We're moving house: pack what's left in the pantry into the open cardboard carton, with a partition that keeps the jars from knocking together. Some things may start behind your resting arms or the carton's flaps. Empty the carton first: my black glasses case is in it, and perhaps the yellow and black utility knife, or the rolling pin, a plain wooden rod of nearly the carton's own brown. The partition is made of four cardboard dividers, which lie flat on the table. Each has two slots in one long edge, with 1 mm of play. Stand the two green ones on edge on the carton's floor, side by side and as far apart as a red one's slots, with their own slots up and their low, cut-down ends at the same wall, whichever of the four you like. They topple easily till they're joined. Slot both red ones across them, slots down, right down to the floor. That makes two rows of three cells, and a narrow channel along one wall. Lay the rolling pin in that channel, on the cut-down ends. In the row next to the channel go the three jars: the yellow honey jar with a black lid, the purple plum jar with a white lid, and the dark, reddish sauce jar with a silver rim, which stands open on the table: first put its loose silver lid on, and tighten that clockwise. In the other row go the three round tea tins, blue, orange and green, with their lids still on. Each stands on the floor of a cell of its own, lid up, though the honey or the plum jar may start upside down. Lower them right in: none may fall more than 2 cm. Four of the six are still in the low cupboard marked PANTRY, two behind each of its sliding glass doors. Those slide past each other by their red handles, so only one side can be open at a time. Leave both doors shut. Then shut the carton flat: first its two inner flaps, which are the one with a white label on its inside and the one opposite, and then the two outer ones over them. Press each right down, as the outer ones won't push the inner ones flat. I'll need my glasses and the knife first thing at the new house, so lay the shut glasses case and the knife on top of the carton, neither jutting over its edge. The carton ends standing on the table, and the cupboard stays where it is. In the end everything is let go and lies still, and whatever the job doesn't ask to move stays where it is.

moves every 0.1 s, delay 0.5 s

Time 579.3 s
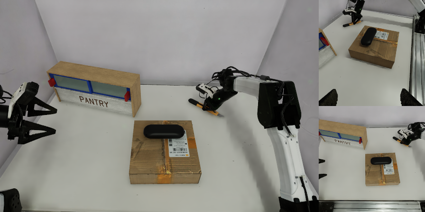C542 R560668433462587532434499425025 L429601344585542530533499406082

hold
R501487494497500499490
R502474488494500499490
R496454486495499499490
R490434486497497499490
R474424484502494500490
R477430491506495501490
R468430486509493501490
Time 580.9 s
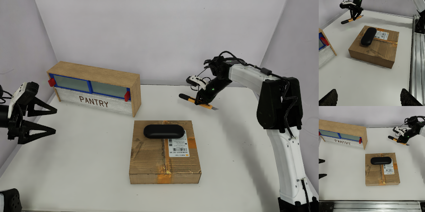C542 R543648421459588523445496417025 L429601344585542530533499406082

R474461470507492502490
R474462471507491502490
R475464469507491502490
R475465469507491503490
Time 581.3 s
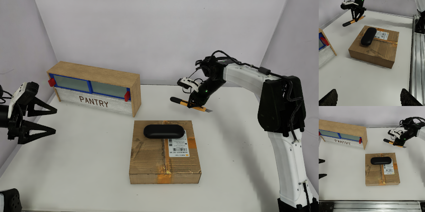C542 R533644411457588519453496412025 L429601344585542530533499406082

R478468466506491503490
R478467466507491503490
R478468467507491503490
R479469466507491504490
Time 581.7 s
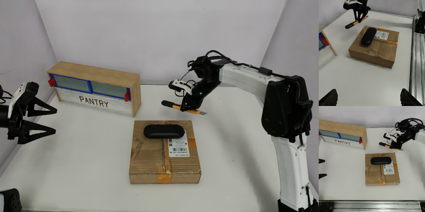C542 R526640401455588515461496408025 L429601344585542530533499406082

R480471466507491504490
R482473465507491504490
R482474466507491505490
R483476465507490505490
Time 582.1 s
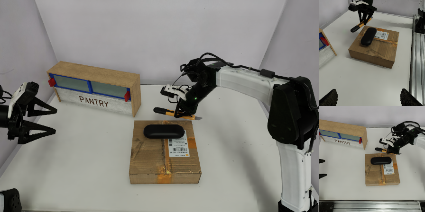C542 R518637388454588510470495405025 L429601344585542530533499406082

R485478469507491505490
R486483469506491505490
R486486468506491505490
R488487477506493505490
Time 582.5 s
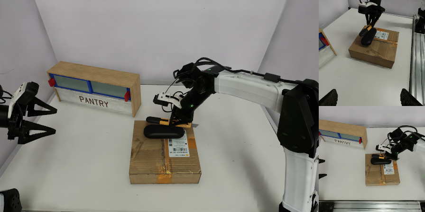C542 R512634372453588504482495402025 L429601344585542530533499406082

R488493480507494506490
R488498484507494507490
R491507491507496507490
R490508498506497506490
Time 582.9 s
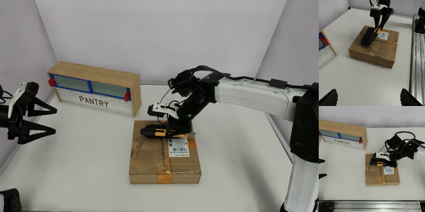C542 R509635359453588499492495400025 L429601344585542530533499406082

R489501507507499507490
R489498511507500507490
R490499511506500506490
R492501509505500505490
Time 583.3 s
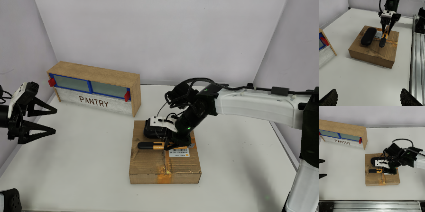C542 R508640350454589496499495400025 L429601344585542530533499406082

R493499509505500505490
R493499508504500504490
R494499507504500503490
R494499507503500503490
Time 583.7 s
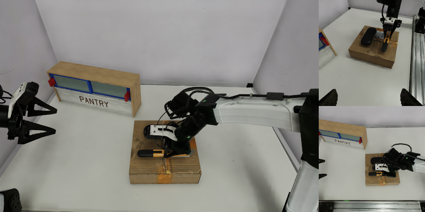C542 R507645348453588496500496400025 L429601344585542530533499406082

R495501506503500502490
R496502506
R495500507
R495499507
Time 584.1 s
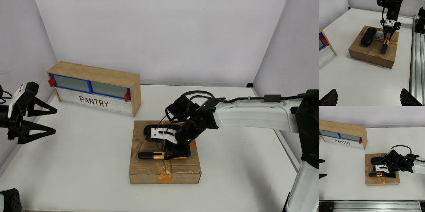C542 R508648348452588497500496400025 L429601344585542530533499406082

R496498506
R497498506
R497498506
R497498506
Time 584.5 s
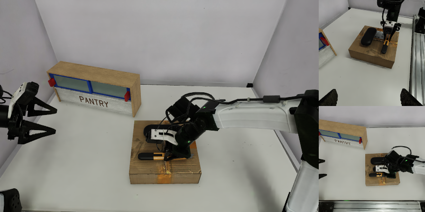C542 R508649348451587497500497400025 L429601344585542530533499406082

R497498506
R497498505
R497498505
R498498505
R498498504
R498498504
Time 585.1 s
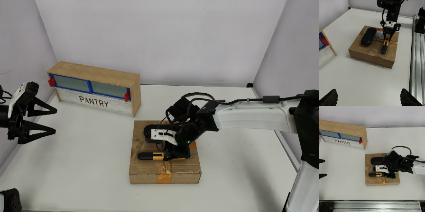C542 R507649349451587498500497400025 L429601344585542530533499406082

R498498504
R499498503
R499498502
R500498501
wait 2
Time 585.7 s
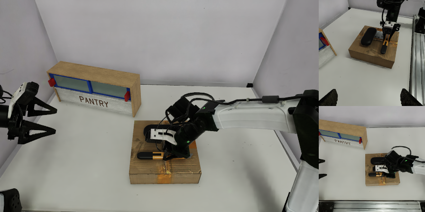C542 R507649349450587498500498400025 L429601344585542530533499406082

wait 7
R500499499499500500525
R500499499499500500525
R500499499499500500521
R502501498
R502502497
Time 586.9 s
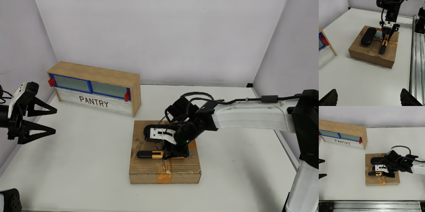C542 R506649350451587499500499400025 L429601344585542530533499406082

R502502497
R502502497
R504494495497499498500
R506486492496499497500
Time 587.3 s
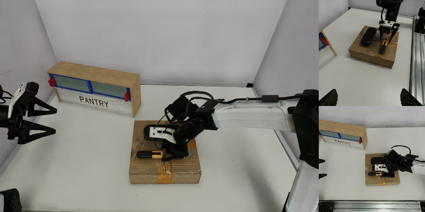C542 R506649350450587500500500400049 L429601344585542530533499406082

R505474492497499497500
R503466493
R506459495498498501500
R509454496499498503500
R520453499498499506500
R530455503497500509500
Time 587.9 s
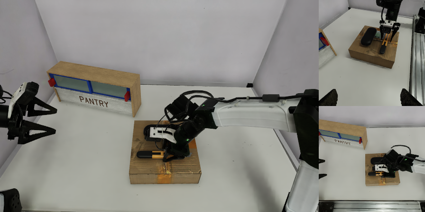C542 R507647349453588497500497400049 L429601344585542530533499406082

R543458505496501510500
R548460504496501512500
R547466497496501512500
R545473491496500512500
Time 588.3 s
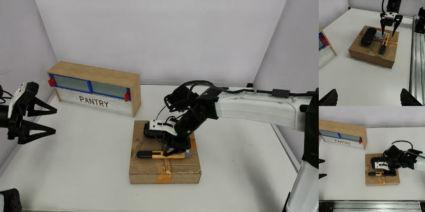C542 R508636349451587496501496400049 L429601344585542530533499406082

R542480486495500511500
R540482484496500512500
R540483484497501513500
R540482482497502514500
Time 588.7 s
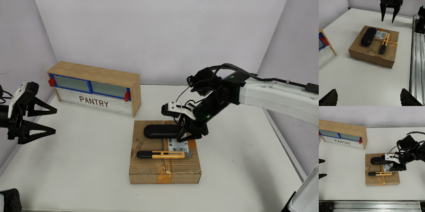C542 R519624354443582498496494400049 L429601344585542530533499406082

R538480480499503515500
R537480478500504516500
R534482476501504516500
R532483475502505517500
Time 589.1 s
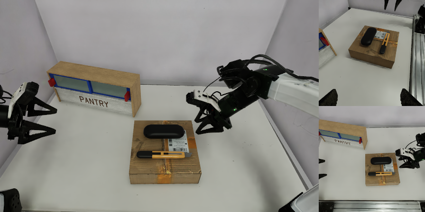C542 R533616355434575500491492401049 L429601344585542530533499406082

R527485476502505516500
R522489477502505515500
R515491479502504513500
R511494481502503511500
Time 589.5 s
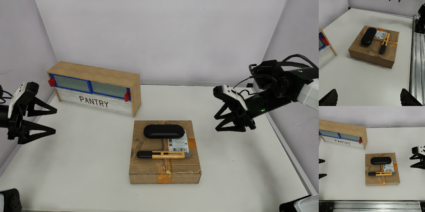C542 R549609352424565509482493402049 L429601344585542530533499406082

R508495484501502510500
R506497486501502509500
R502500489499500507500
R502502490499501506500
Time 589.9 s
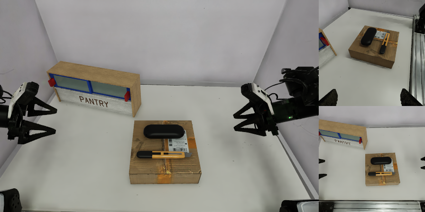C542 R559603348419554521473497404049 L429601344585542530533499406082

R503502491499501506500
R505502492499503506500
R505502491500504506500
R503502492499502505500
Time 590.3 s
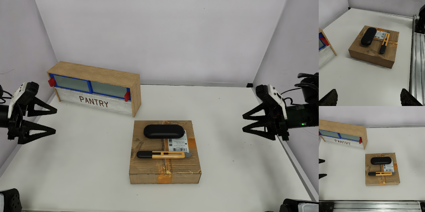C542 R562601345417549527469499405049 L429601344585542530533499406082

R501503493499501505500
R498503495498499504500
R497504495497499504500
R497505496497499504500
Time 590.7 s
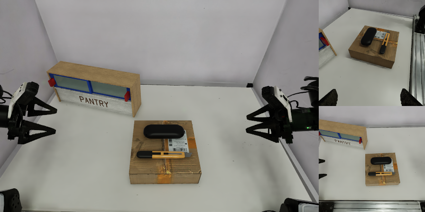C542 R564601344417547531466501406049 L429601344585542530533499406082

R497505497496499504500
R498504497497499503500
R499501498498499502500
hold
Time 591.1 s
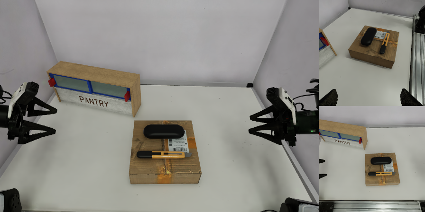C542 R565600343417545534463503407049 L429601344585542530533499406082

hold
hold
hold
hold
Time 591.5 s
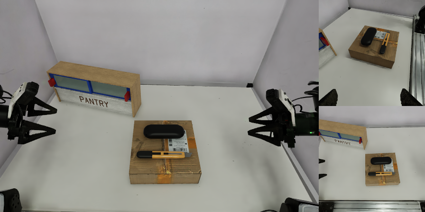C542 R564601342416544532464500407049 L429601344585542530533499406082

hold
hold
hold
hold
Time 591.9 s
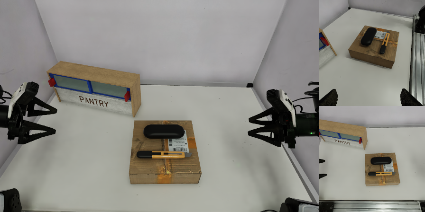C542 R564601342415543532465499406049 L429601344585542530533499406082

hold
hold
hold
hold
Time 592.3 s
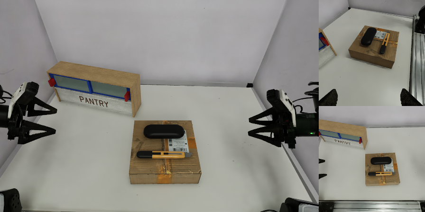C542 R564601342415543532465499406049 L429601344585542530533499406082

hold
hold
hold
hold
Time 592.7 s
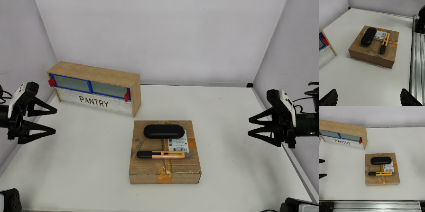C542 R564601342415543532465499406049 L429601344585542530533499406082

done
